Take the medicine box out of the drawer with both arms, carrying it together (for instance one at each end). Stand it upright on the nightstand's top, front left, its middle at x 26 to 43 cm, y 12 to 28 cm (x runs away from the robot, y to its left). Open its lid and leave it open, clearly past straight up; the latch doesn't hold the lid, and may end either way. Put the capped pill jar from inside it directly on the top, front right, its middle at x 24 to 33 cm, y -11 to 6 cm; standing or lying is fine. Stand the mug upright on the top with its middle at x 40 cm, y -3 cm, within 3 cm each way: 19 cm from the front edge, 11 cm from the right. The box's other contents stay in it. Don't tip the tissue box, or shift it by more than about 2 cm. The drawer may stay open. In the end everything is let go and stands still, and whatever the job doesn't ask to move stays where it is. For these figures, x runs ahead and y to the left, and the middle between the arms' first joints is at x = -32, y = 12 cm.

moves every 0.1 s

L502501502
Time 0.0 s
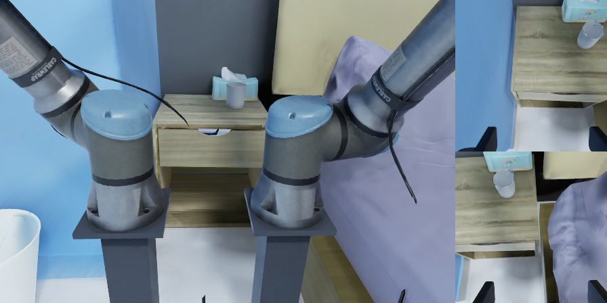C524 R543494487498588548600500505088 L461493483496587550600499510088

L506504508501502502500
L513509517501505504500
L519516526502509506500
L525522533502511507500
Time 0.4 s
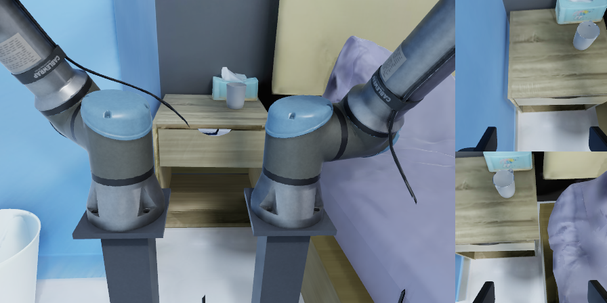C524 R543494487498588548600500505088 L465496488495586551600503504088

L529528538503513509500
L533534542503514511500
L535540545503516513500
L536547546503517515500
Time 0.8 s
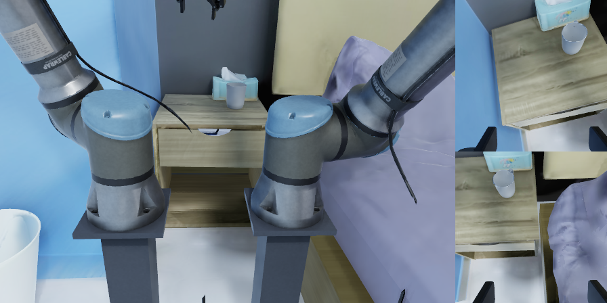C524 R543494487498588548600500505088 L476507504494583555598516487088

L535553545504519516500
L533558542504519517500
L530562538503520518500
L527565534503519519500
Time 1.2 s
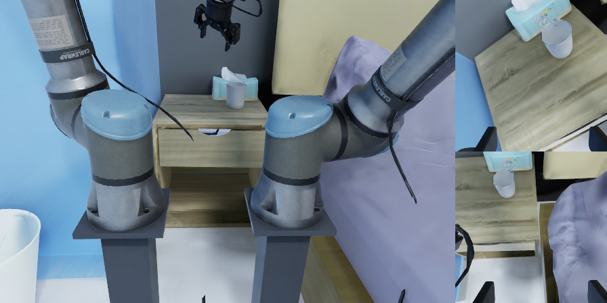C524 R543494487498588548600500505088 L489531521490578561584540463088

L522568529503520519500
L516568524503519519500
L511568518502519520500
L507566513502518520500
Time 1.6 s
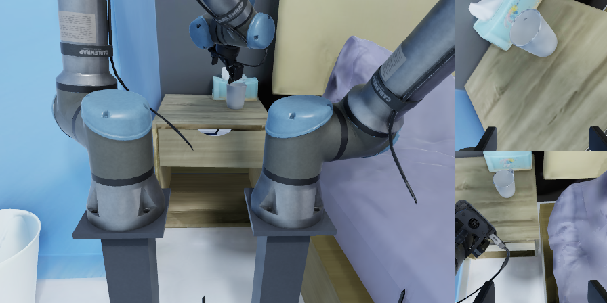C524 R543494487498588548600500505088 L494553530487574566564557448088

L502562508502517520500
L497558504502516519500
L494553500502515519500
L491547498501513517500
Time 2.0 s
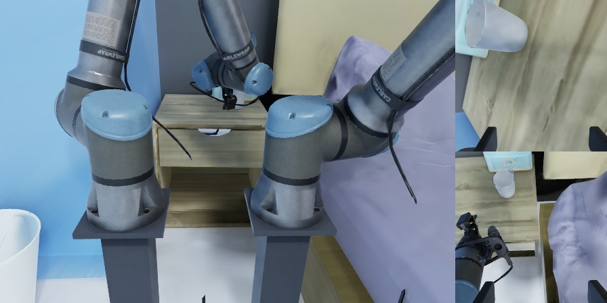C524 R543494487498588548600500505088 L493576532484568571532572438088

L490541496501512516500
L489534495501510514500
L490529494501509512500
L491522494500507510500
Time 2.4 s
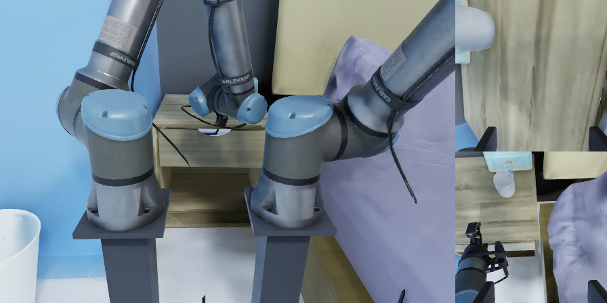C524 R543494487498588548600500505088 L490588530481565574512576436088

L493516495500505507500
L495509497500503505500
L498504499
hold
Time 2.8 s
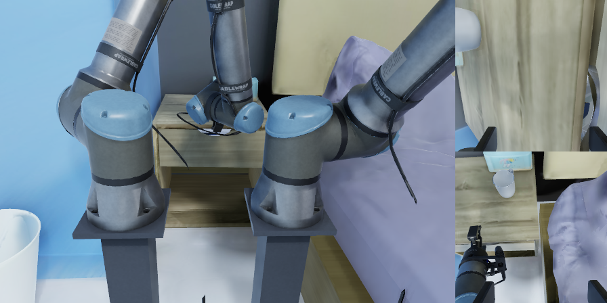C524 R543494487498588548600500505088 L488591529481564575505577436088

hold
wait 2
L500505504
L499509509
L499511512
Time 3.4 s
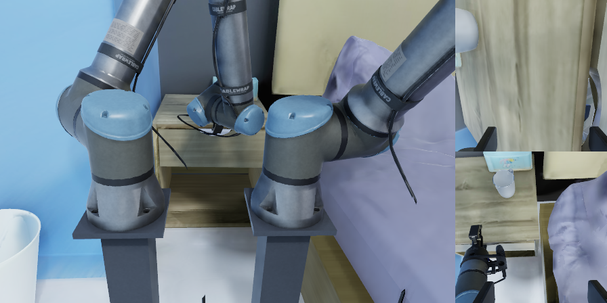C524 R543494487498588548600500505088 L488593531480564575504577436088

L499511512
L499511512
L499511513
L499510513
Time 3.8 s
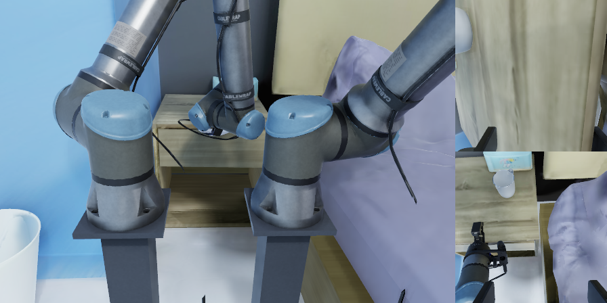C524 R543494487498588548600500505088 L488597535480564575504577436088

L499511512
L499511511
L500508507
L500504498499500500500
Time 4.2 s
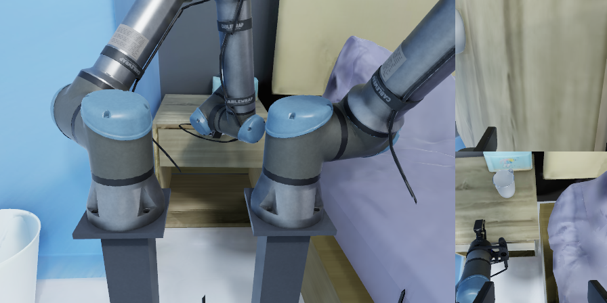C524 R543494487498588548600500505088 L487601538480564575504577436088

L500501489498499500500
L501501483
L502501483498499500500
L502501483498500500500
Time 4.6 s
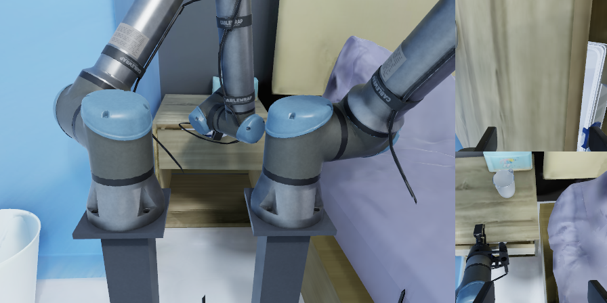C524 R543494487498588548600500505088 L488601534479565573505575434088

L501501484497500500500
L501500483
L501500484497500500500
L502501483
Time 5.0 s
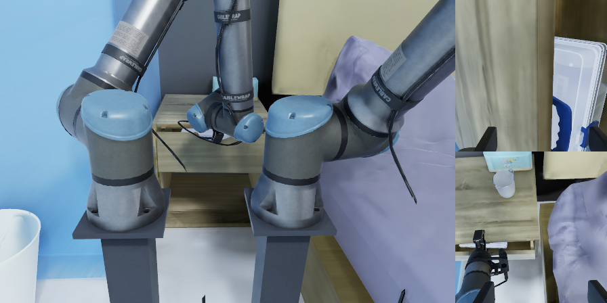C524 R543494487498588548600500505088 L488602527479568571505573432088

L502501484497499500500
L502501483
L501500484498499500500
L501501483498500500500
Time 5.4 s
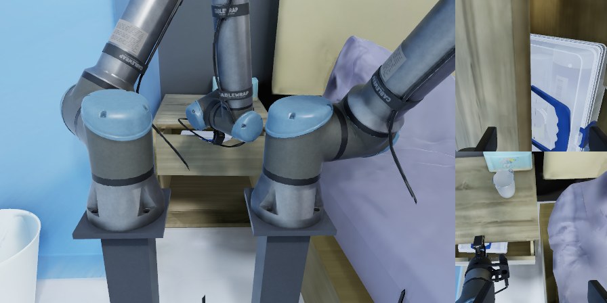C524 R543494487498588548600500505088 L489602521478569569505571430088

L501501484497500500500
L501501484
L501501484496500499500
L502502483495500499500
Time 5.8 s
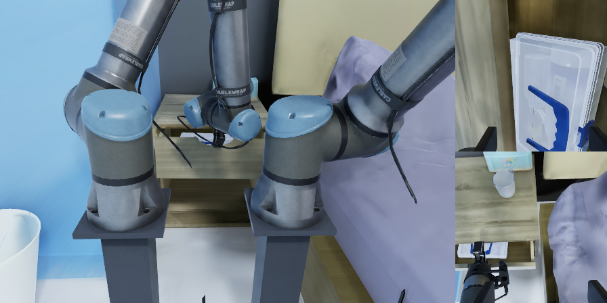C524 R543494487498588548600500505088 L489603515478572566505568427088

L502502483494499499500
L502502483494500500500
L501502483494500500500
L501502483494500500500
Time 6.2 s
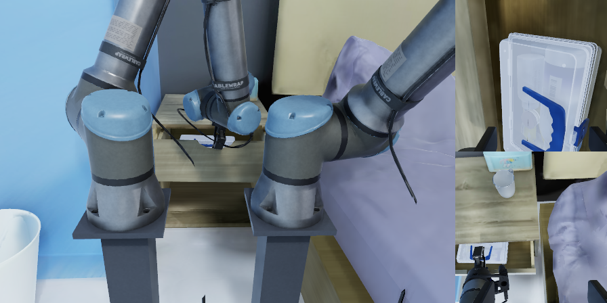C524 R543494487498588548600500505088 L489603510478576561506563423088

L501502484495499500500
L502503484493500499500
L502503483491500499500
L502504483489500499500
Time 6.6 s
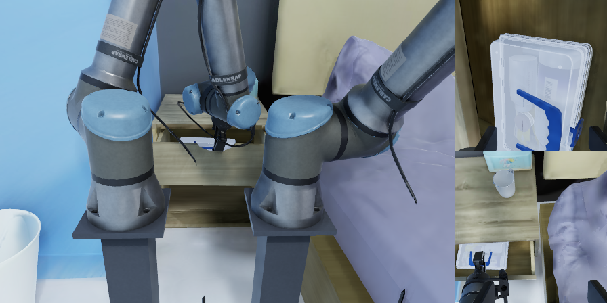C524 R543494487498588548600500505088 L490605503479583552506554416088

L501503484489500499500
L501503485490500499500
L501503484492500499500
L501503484493500499500
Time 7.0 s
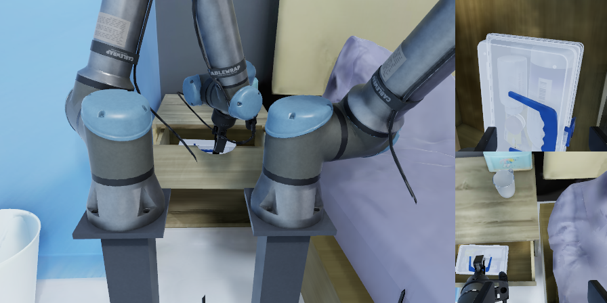C524 R543494487498588548600500505088 L490606498479588543507545411088

L502502483493500499500
L502502483492500499500
L502502484492500499500
L502502485494500498500
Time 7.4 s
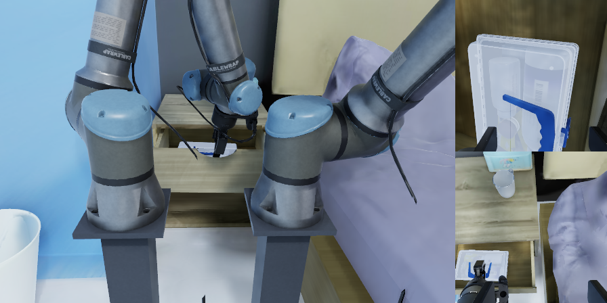C524 R543494487498588548600500505088 L491607491480592533507535407088

L501501484496500499500
L501501483497500499500
L502501483496500499500
L502501483496500499500
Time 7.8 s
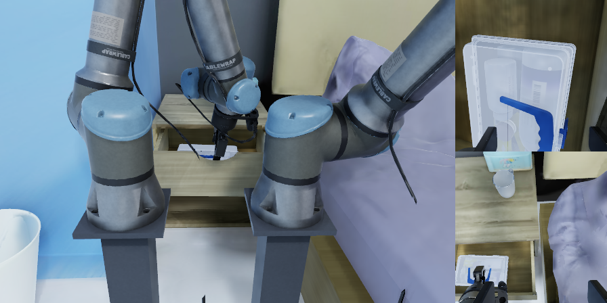C524 R543494487498588548600500505088 L491608485482594529507531405088

L501501483496500499500
L501502483496500499500
L501502483496500499500
L502501483496500499500
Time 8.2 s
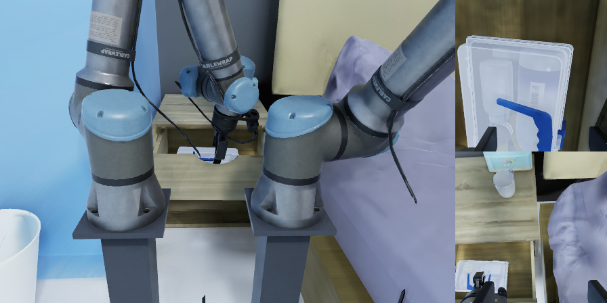C524 R543494487498588548600500505088 L492609479483595524508526404088

L501501483497500499500
L501501483497500499500
L501502482496500499500
L502501483496500499500
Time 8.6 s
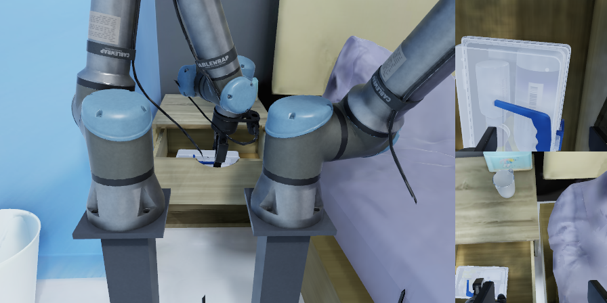C524 R543494487498588548600500505088 L492609474483596521508523403088

L502501483496500499500
L501501483497500499500
L501501483496500499500
L501501483496500499500
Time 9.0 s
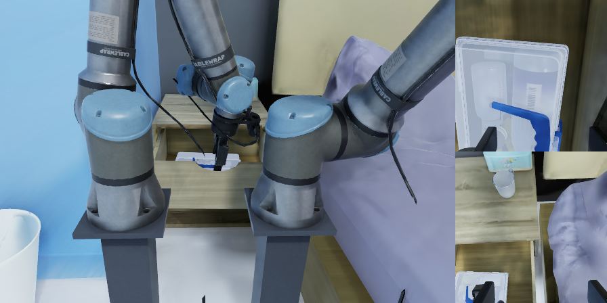C524 R543494487498588548600500505088 L493610467485597516508517402088

L502501484496500499500
L501500487
L501500491
L500496499
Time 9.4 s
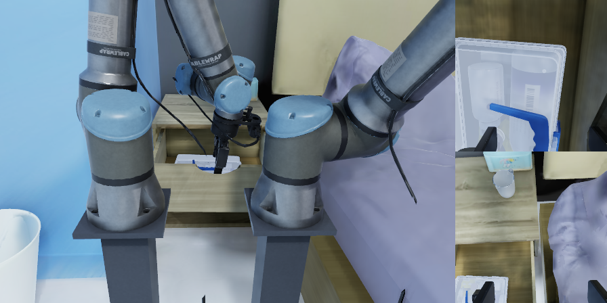C524 R543494487498588548600500505088 L493610463485598514508515401088

L500493505
L500487507499500500480
L500485505499500499480
L501483503499500499481
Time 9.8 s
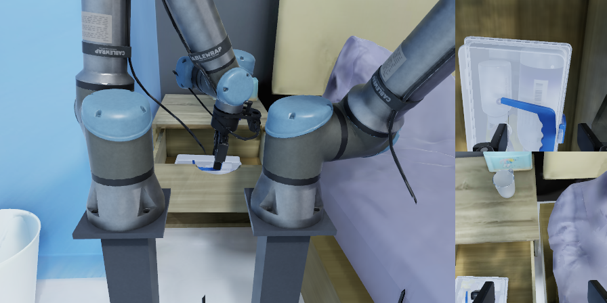C524 R543494487498588548600500505088 L493606465485598512508514401069

L501483503
L501483502
L500483502
L501483502
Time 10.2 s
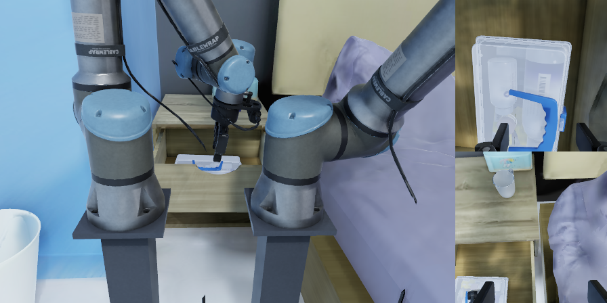C524 R543494487498588548600500505088 L493600465485598512508513401068

L501483503501500500478
L501483503501500500478
L500488503500500500479
L501494501
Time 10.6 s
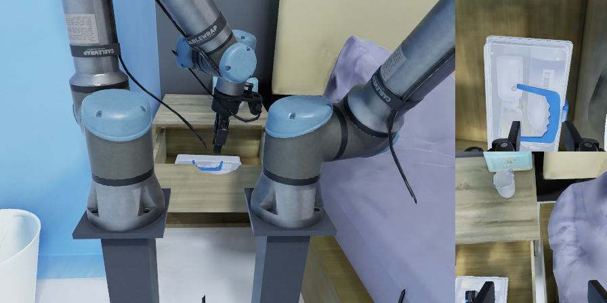C524 R543494487498588548600500505088 L493595466485598513508514401046

hold
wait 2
R498500504
R494502515
R487504532
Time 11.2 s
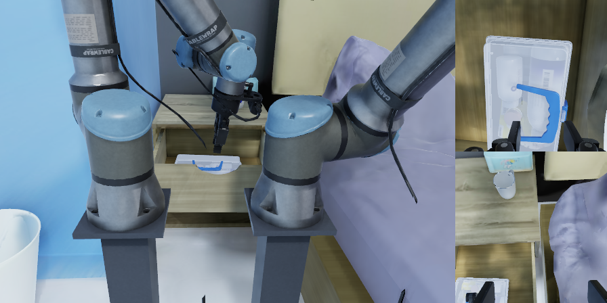C524 R541494491498588548600500505088 L493595466485598512508514401046

R481508549
R474514562
R469522573
R465531582499499500500
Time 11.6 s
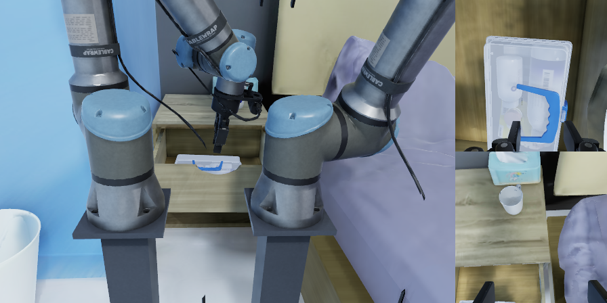C524 R533499510498588548600500505088 L493595466485598512508514401046

R463540587
R461551588
R460561586
R461569582500499500500
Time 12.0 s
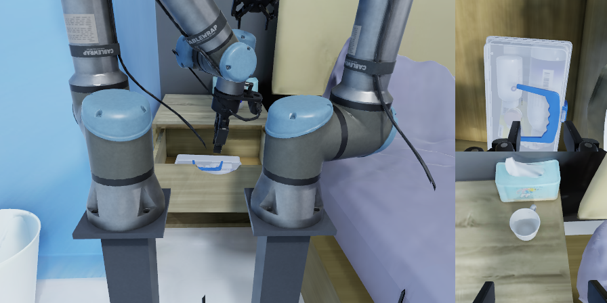C524 R516520545497588547600500506088 L493595466485598512508514401046

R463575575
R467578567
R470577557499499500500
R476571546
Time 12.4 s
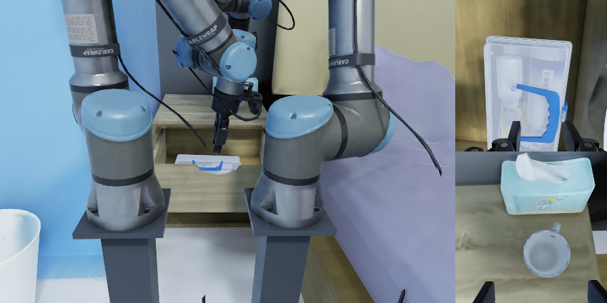C524 R504548569497588547600500507088 L493595466485598512508514401046

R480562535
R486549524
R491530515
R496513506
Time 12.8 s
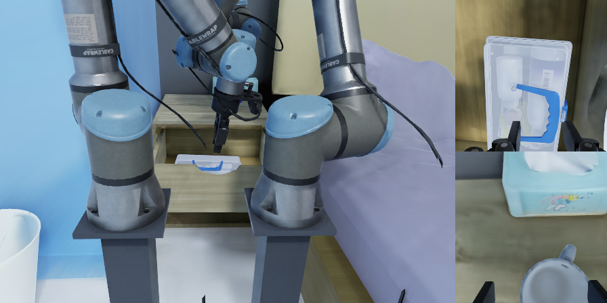C524 R499563577496588546600500508088 L493595466485598512508514401046

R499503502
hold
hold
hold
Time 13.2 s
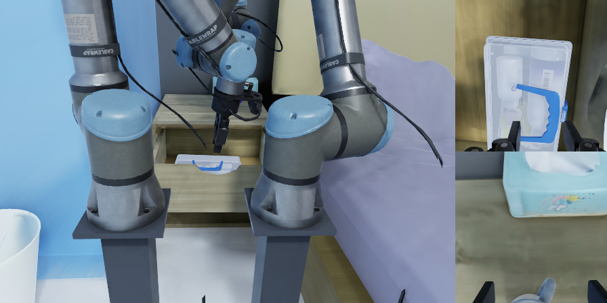C524 R499564577496588547600500508088 L493595466485598512508514401046

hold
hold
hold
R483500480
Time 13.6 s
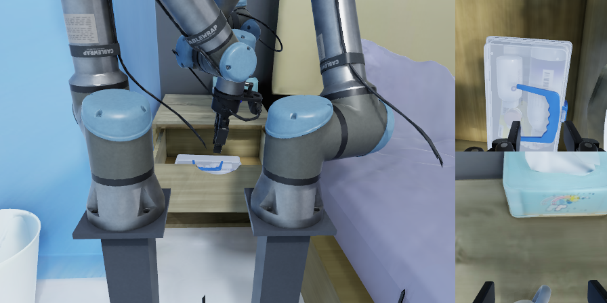C524 R499564577496588546600500508088 L493595466485598512508514401046

R456500443
R447499427
R468497453
R492498486
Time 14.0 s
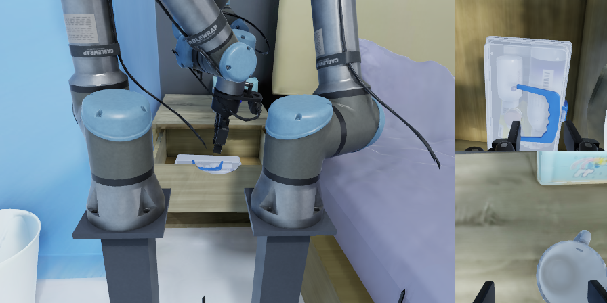C524 R485565557497589546600500508088 L493595466485598512508514401046

R500498501
hold
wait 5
R500505501500500500460
R499511503500500500460
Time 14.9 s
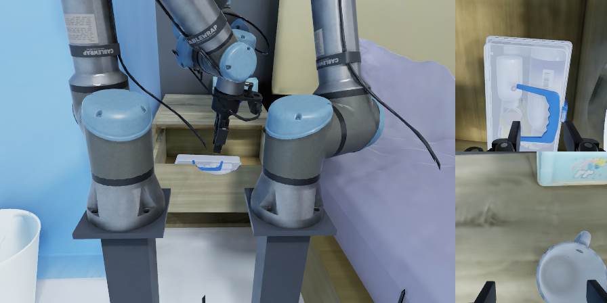C524 R485565558496588547600500508077 L493595466485598512508514401046

R499516504500500500460
R500517503500500500466
R500515503500500500482
R500515502499500500490
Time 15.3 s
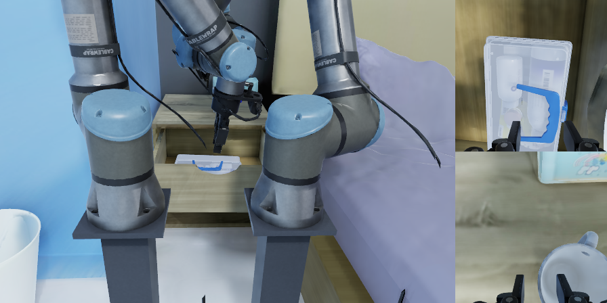C524 R485570559496588547600500508035 L493595466485598512508514401046

R500513502
R500511503
R499510503
R499509502
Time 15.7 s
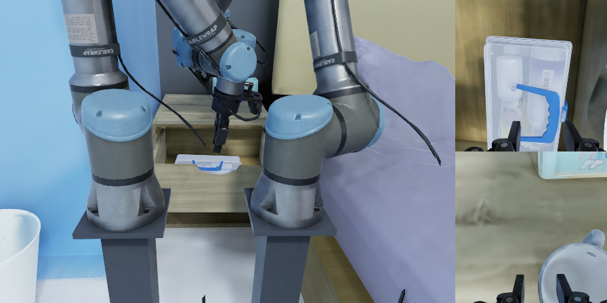C524 R485573560496589546600500508034 L493595466485598512508514401046

R500508502
R500506501
R500506501500500500495
R499505501500500500495
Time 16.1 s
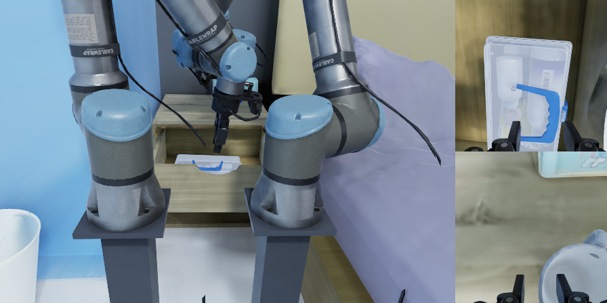C524 R485575561496589546600500508032 L493595466485598512508514401046

R500505500
R500504500500500500470
R500502500500500500470
R500502499500500500472
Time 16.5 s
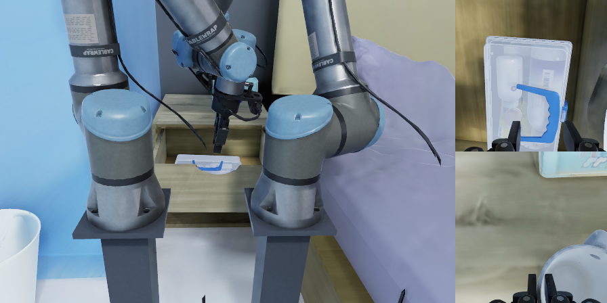C524 R485576561496588547600501508011 L493595466485598512508514401046

R501502499500500500489
R500502499500500500492
R500502499500500500492
R500502499499500500492
R501502499
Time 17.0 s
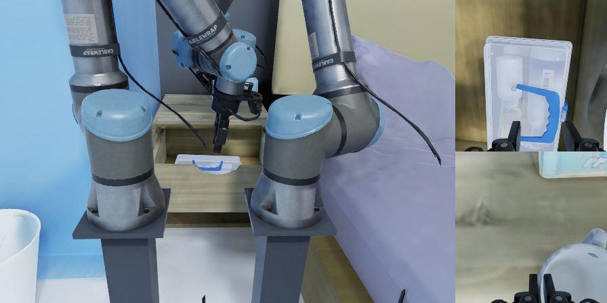C524 R485576561496588547600501508009 L493595466485598512508514401046

R501496498
R501490499
R500485499
R499489501
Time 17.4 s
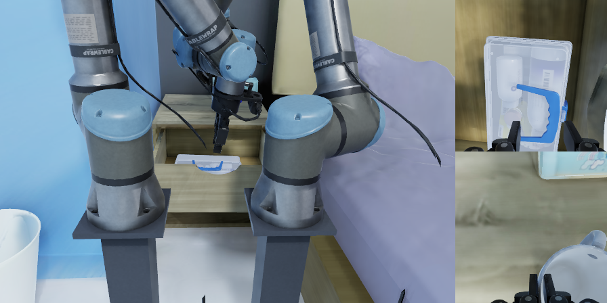C524 R485573561496589546600501508009 L493595466485598512508514401046

R499495500
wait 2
R505499503
R510499506
R515499509
